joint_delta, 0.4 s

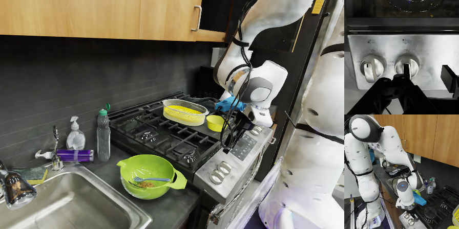R joints -1 -2 -22 -169 92 176 63, 250 -174 118, 24 1 -97, 3 -100 0, 51. Camera 17 528 522, 55 -74 -38, -77 -63 11

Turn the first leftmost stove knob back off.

R501497502493483489505499
